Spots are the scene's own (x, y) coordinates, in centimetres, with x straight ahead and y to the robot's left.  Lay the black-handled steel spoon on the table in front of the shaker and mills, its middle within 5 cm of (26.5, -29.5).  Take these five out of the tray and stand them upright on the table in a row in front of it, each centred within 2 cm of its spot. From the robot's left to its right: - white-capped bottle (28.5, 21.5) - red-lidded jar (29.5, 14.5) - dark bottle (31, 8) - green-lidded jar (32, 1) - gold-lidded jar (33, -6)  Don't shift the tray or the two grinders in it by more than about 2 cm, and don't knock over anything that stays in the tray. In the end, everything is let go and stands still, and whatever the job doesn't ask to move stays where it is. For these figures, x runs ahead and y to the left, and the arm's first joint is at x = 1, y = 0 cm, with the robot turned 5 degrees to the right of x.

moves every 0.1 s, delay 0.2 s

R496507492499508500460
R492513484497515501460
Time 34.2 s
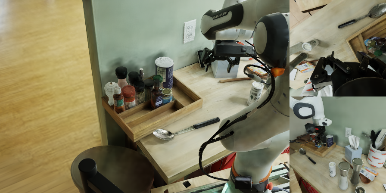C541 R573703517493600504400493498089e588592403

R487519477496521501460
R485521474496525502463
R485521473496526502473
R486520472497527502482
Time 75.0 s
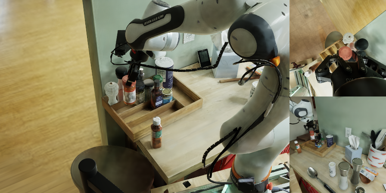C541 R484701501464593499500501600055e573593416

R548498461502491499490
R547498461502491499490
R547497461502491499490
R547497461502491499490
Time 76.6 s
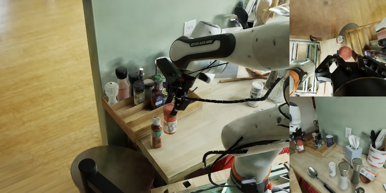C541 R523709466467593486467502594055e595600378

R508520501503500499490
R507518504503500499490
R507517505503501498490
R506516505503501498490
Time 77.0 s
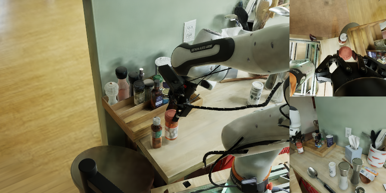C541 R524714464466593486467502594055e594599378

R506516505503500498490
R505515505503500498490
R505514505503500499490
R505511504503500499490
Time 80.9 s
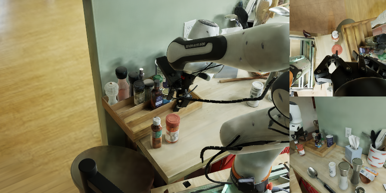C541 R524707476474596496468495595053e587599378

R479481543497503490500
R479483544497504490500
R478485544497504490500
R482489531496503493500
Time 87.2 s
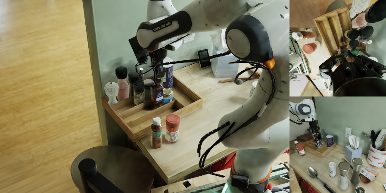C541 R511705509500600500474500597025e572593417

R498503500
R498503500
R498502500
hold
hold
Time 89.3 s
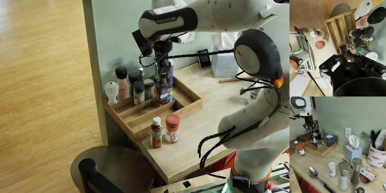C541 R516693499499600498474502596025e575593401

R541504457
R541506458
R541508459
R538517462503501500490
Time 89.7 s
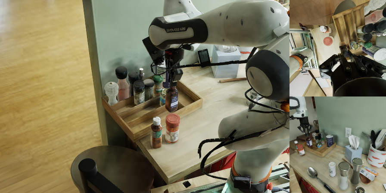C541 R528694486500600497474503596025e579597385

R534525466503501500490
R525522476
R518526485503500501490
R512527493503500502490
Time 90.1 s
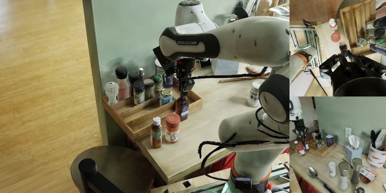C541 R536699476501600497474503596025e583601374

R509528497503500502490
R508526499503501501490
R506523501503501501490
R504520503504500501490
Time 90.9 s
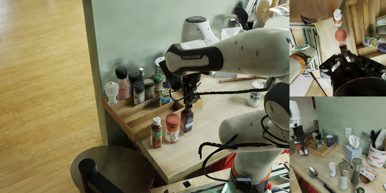C541 R539708473500600497474502597025e585602371

R502517503
R502514503
R502511503
R502508503
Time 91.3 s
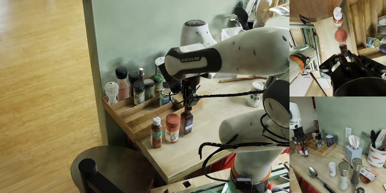C541 R539711473500600497474503596025e584601373

R502507504503500501490
R502507503503500501490
R503506502
R503504501
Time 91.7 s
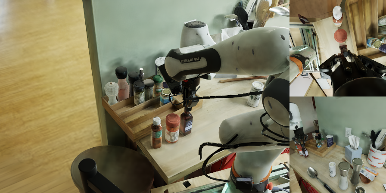C541 R539712474500600498474502596025e584601373

R502501501
R503501501
R503501501
R503501501
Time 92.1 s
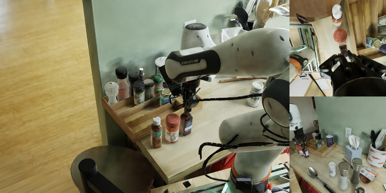C541 R539713474499600500473500596025e584601373

R503501501
R503501500
R502501500
hold
hold
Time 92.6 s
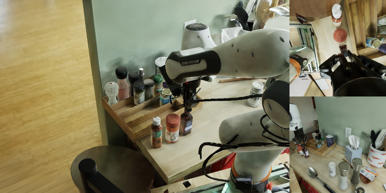C541 R539713474499600500474500596025e584601373

hold
R501501499500500499536
R501500499500500499536
R501500499500500499535
R499498501500500500526
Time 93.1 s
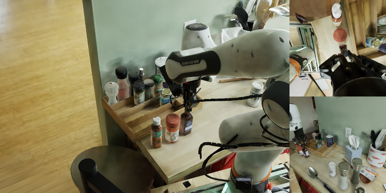C541 R540714474500600500474500596034e584602372

R498482502500500500517
R498468502500500500508
R495462508500499500500
R493461513499497500500
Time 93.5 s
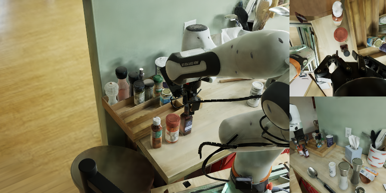C541 R540712474500600501474499597061e583602372

R489474523498494499500
R486486531497492499500
R482497537496491498500
R479503542495491499500
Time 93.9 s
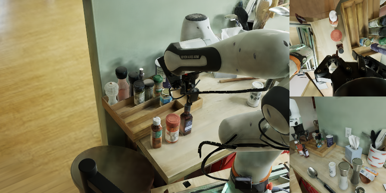C541 R537704479499600504470496595061e583602373

R476506546496490499500
R475508548496490499500
R474508549497490499500
R473508549497490499500
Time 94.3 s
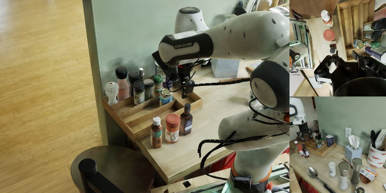C541 R532705490499600503461497592061e579597386

R473508549497490499500
R473508549497490499500
R473509550497490499500
R474509550498490499500
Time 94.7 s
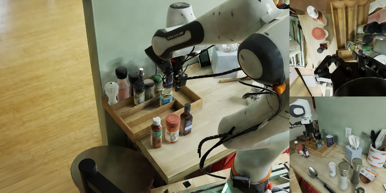C541 R526707502499600502452498588061e575593402

R475509548498491499500
R477508543498492499500
R480507538498493499500
R486506528498495499500
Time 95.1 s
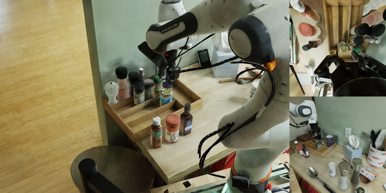C541 R519708514499600501445499583061e573593417

R489505524499496499500
R491504520499496499500
R492503519499496499500
R493503518499496499500
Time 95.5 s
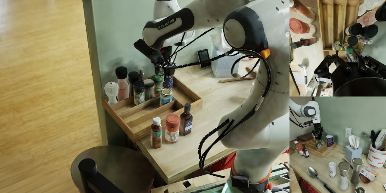C541 R516710520498600501441499581061e573594426

R494503517499497498500
R494504516499497498500
R495504515499498498500
R495504514499498498500
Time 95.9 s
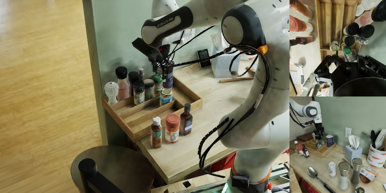C541 R514710523498600501439498579061e572595430

R497503511
R498502509
R499502506
R500502505
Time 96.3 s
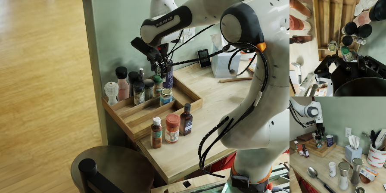C541 R513711525498600501438498578061e572596432

R500502505
R500502505
R500502504
hold
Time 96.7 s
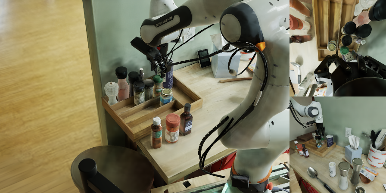C541 R513711526498600501437498578061e572596433

hold
hold
R501499499
R501499498
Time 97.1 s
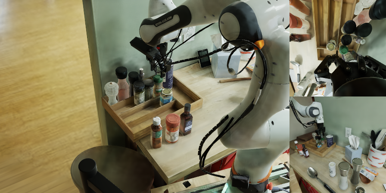C541 R512711527500600500436500577061e572597435

R501499498
hold
hold
hold
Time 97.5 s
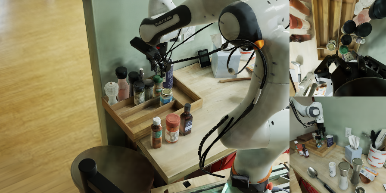C541 R513711527500600500437500578061e572597435

hold
R500508498
R500517498
R500524498
R500529500
R498527502
R498523503
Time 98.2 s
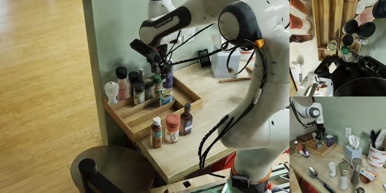C541 R513714526501600499437502578061e572597436

R497516504
R497511504
R497507504502500502460
R498505504502500502460
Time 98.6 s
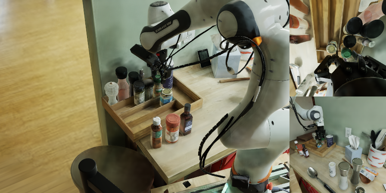C541 R513719526501600498437502578061e572598439

R498505504502500502460
R498505503502500502460
R498504503502500502460
R498504502501500501460
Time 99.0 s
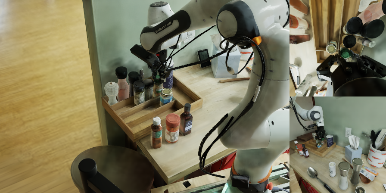C541 R513719526501600499437502578044e572598439

R499498501501500501460
R499492500
R500487500
R500481499
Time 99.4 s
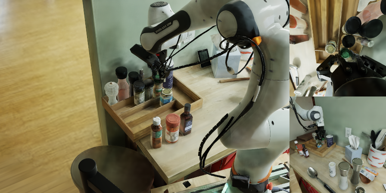C541 R513719527500600500437500578044e572598439

R500482498
R500483498
R500485497
R500487496
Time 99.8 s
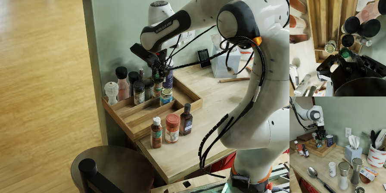C541 R513718528500600501437499578044e572598439

R500488496
R500489496
R501492496
R501495497
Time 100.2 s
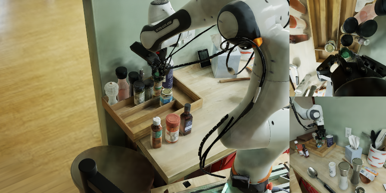C541 R512716527500600501438499578044e572598437

R500498499
hold
hold
R499502501
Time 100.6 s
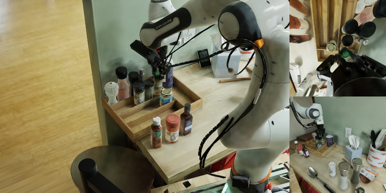C541 R513714526500600500437500578044e572597436

R499502501
R499502501
R499502501
R499502501
R499502501
R499501502
R499501502
R500500501
hold
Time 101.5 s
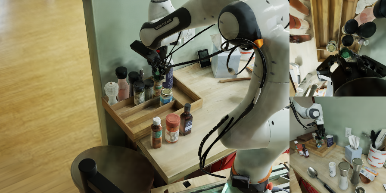C541 R513715526500600500437500578044e572597436

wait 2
R501485500
R501470500
R501451500
R502437499
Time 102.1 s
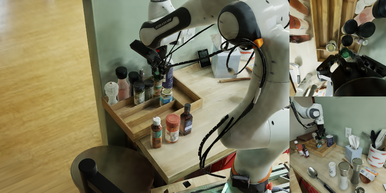C541 R512714527500600499437500578044e572597436

R508442492
R514453486
R523473477
R531488470
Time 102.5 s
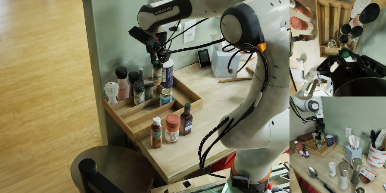C541 R512696527499600499437500578044e573595429

R537498464
R541502460
R543503459
R543503459
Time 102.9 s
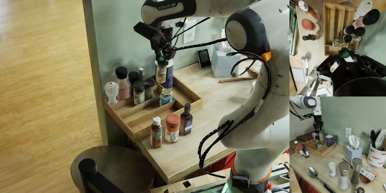C541 R517693521499600498437501577044e574594421

R542504459
R541506459503501499490
R540508459503501499490
R540510460503500499490
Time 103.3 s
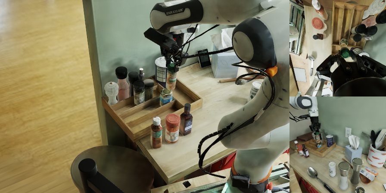C541 R529694510499600497437502577044e576593407

R539512461503500500490
R538513461504501500490
R537515462504501500490
R536515463504501500490
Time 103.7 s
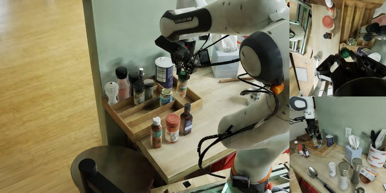C541 R539697500500600496436503577044e578594394

R535519465505501500490
R533522467505501500490
R529529472505501500490
R525534477505500500490
